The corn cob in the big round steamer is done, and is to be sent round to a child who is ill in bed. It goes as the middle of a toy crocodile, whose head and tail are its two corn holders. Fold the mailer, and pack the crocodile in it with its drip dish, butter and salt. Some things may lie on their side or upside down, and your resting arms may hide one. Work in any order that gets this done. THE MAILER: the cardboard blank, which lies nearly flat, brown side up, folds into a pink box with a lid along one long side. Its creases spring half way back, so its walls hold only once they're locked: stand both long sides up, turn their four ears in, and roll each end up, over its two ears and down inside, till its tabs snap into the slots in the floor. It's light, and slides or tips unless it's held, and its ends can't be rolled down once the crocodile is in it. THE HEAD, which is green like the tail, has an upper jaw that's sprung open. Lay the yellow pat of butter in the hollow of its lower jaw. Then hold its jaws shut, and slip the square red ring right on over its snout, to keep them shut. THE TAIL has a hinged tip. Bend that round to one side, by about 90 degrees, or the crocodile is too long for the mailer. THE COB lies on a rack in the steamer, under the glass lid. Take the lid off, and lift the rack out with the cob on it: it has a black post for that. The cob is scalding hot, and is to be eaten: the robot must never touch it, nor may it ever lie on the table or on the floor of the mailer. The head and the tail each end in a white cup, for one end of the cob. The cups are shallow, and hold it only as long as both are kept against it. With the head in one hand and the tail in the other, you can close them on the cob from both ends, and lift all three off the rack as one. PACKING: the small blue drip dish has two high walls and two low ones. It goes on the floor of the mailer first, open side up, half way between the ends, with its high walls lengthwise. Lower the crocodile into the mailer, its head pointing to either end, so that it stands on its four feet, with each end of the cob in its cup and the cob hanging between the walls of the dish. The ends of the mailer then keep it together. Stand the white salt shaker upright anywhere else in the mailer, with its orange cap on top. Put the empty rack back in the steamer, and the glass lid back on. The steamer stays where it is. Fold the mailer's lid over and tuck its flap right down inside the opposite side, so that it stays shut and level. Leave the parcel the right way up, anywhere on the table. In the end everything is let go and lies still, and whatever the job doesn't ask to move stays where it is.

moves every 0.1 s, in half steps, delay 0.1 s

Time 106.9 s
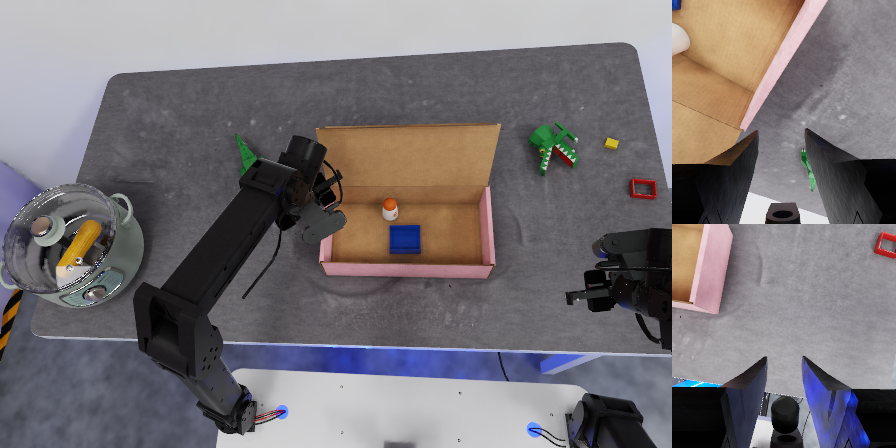C566 R583697306493591541600504509030 L457710350499594535415518450041

L432498498502394470500
L436500501504394470500
L438502503504394470500
L444500511506394470500
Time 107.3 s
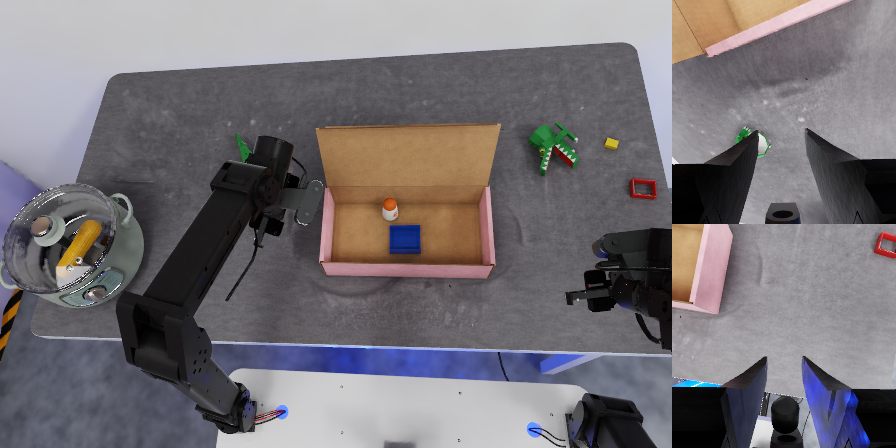C566 R583697306493591541600504509030 L445710350492594535469531410041

L447500517508394470500
L453502524510394467500
L457502530510394467500
L462504538512396467500
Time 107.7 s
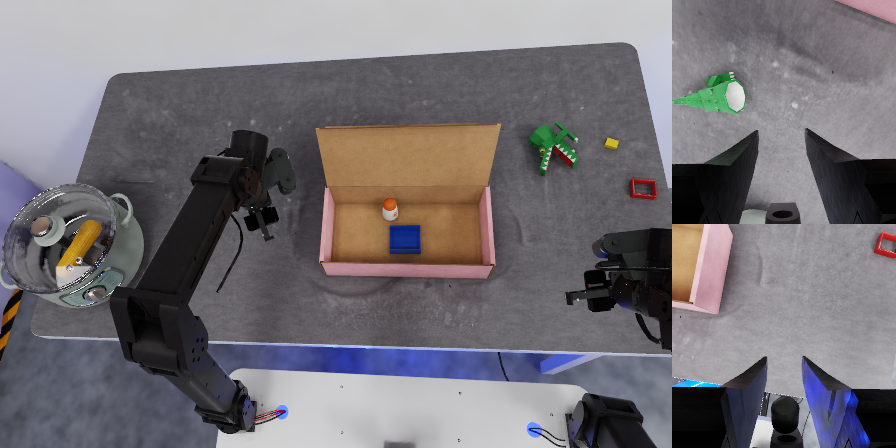C566 R583697306493591541600504509030 L436711355487594532537535414041

L464504540512396469500
L473506551514394467500
L481506561514394467500
L490508571514398467500
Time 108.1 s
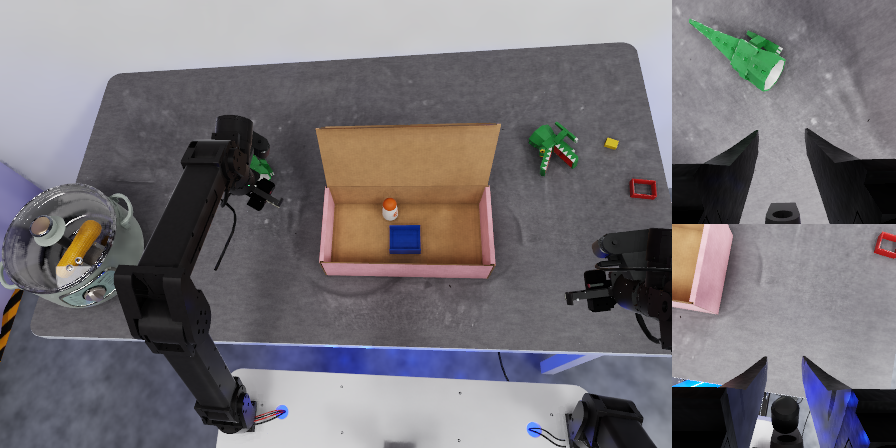C566 R583697306493591541600504509030 L430713365483594530587528459041

L494510572514400469500
L495510566513410471500
L495510558511418473500
L494514544509436482500
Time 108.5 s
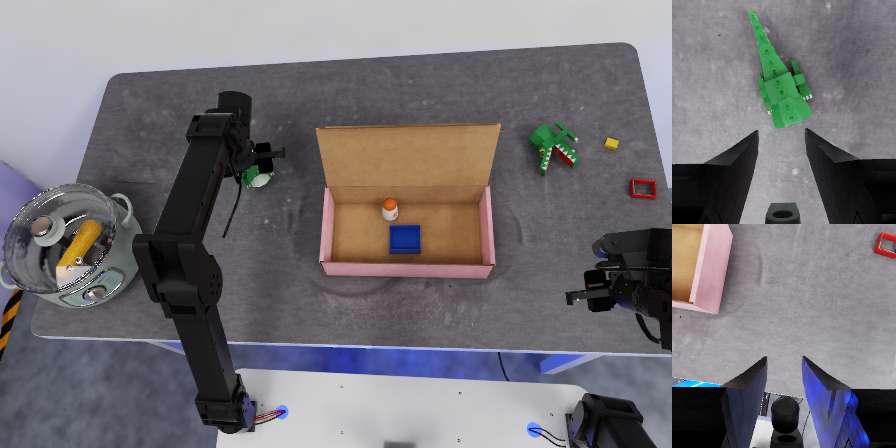C566 R583697306493591541600504509030 L428715382483595527597510523041

L494522532507452486500
L495514516504474494500
L496502508502488498500
L496494504
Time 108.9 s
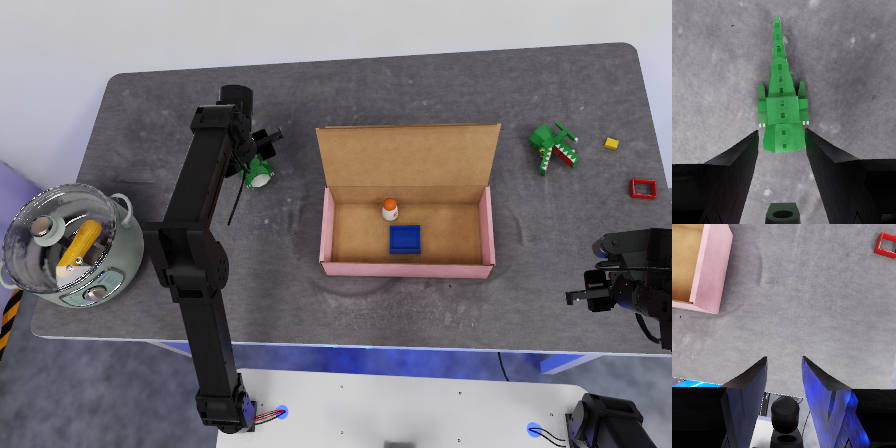C566 R583697306493591541600504509030 L427718385483595526591504542041

L498498502
L496500500
hold
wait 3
L498506504500498502515
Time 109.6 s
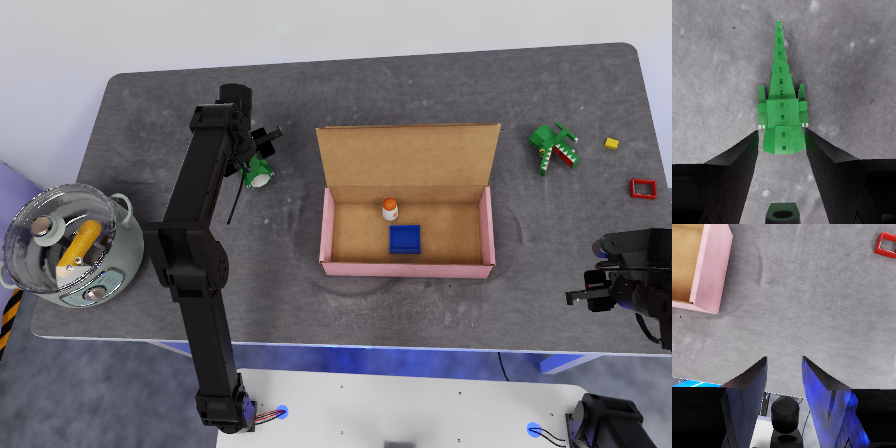C566 R583697306493591541600504509030 L427718386483595526590504543041

L498514508500498502515
L497520510502498500509
L499518512
L497524514502498500500
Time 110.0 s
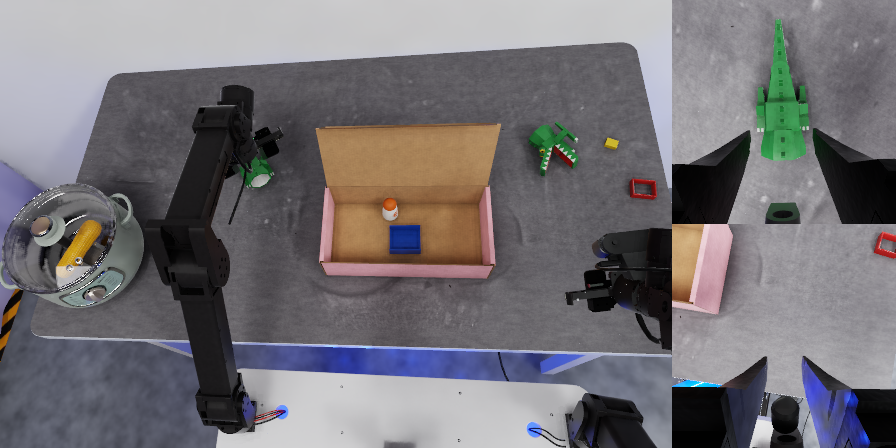C566 R583697306493591541600504509030 L427721387483595527590504544056

L497528512
L496526508
L496518508
L496516508
